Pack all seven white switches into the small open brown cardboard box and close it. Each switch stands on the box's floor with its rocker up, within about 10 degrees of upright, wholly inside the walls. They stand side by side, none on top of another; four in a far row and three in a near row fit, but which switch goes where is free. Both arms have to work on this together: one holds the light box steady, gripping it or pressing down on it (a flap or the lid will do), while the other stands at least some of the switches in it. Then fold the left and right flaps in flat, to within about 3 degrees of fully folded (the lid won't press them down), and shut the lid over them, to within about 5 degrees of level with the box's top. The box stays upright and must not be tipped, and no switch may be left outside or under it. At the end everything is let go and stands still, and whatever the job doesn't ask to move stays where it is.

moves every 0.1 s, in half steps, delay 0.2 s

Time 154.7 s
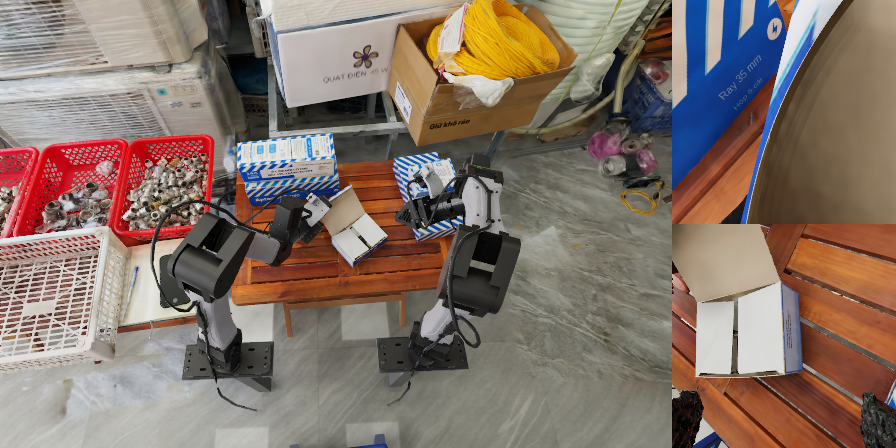C562 R544715371438575522574546549079 L486739387536558573572533439000

L504438472500488502500
L510422463500490500500
L517424455498490500500
L526446442494490501500
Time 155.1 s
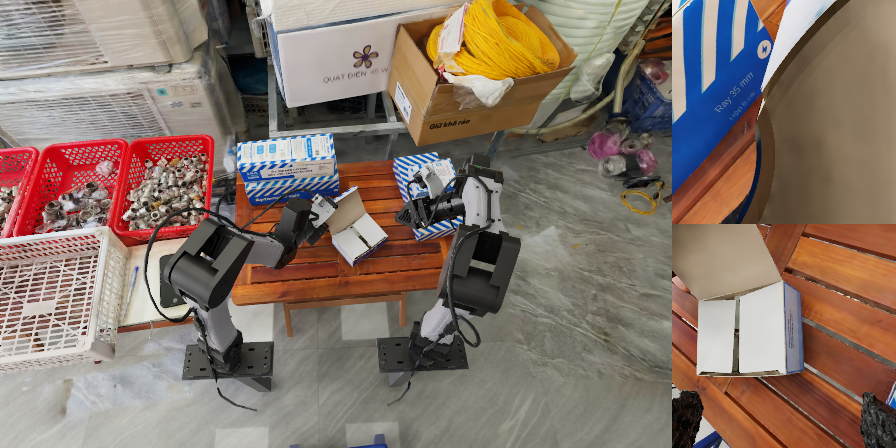C562 R544715370438575522574546549079 L490731384535556575573535441000

L528464434493490503500
L529478430493488503500
L527484430493488503500
L525494430495486503500
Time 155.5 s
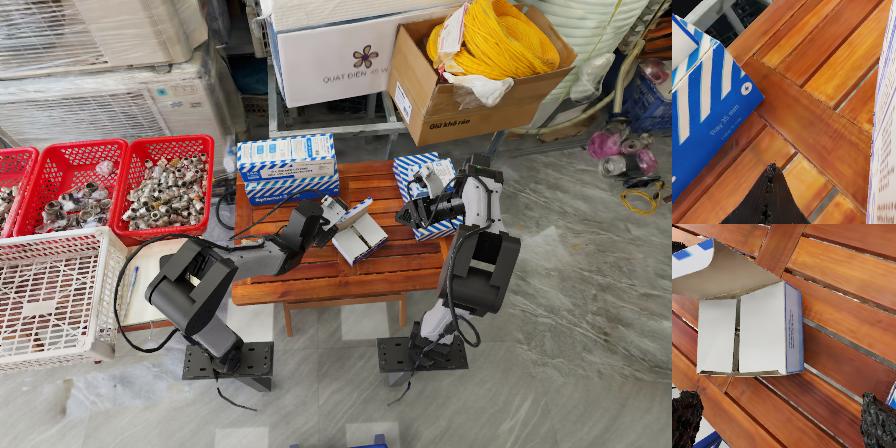C562 R544715371438575522574546549079 L498724374537556574572534439000

L522500431496486501500
L523508435498484502500
L523516439498484502500
L517530446498484502500
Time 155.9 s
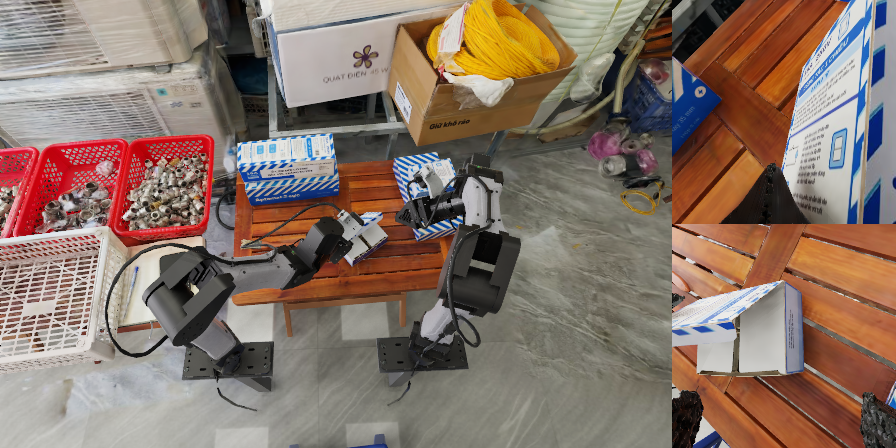C562 R544715371438575522574546549079 L506724365537557573571533438000

L513544456497484504500
L503556468497482505500
L499552475499484504500
L491538486502486500500
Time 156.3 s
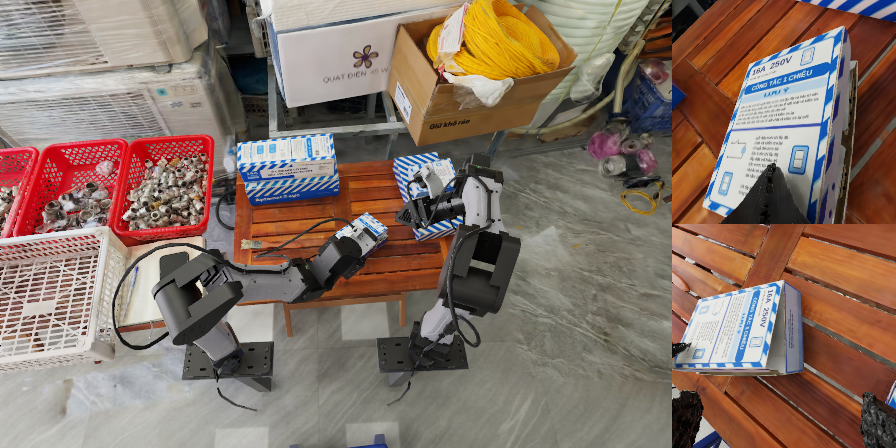C562 R544715370438576522574546549079 L513730356535559572571533438000

L483528492504486499500
L478520496504488499500
L477520493502490502500
L477520491499492504500
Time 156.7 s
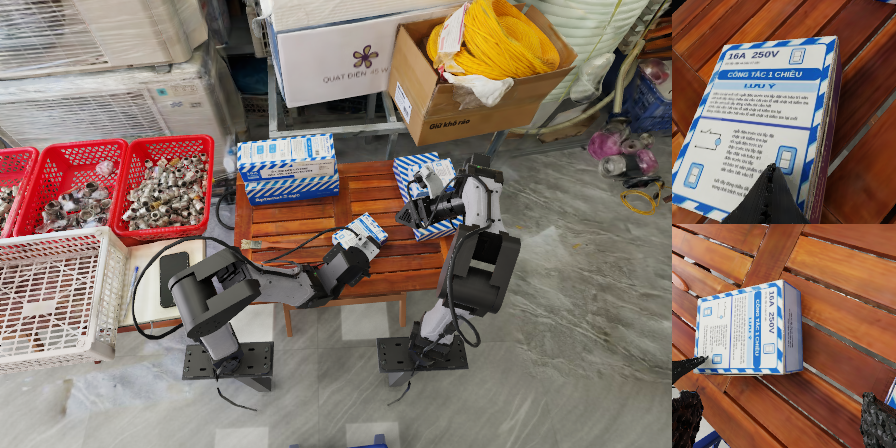C562 R544715370438576522574546549079 L514732355535557574573532440000

L477520491499492506500
L477520491499492506500
L477520491499492506500
L476496489499492506514
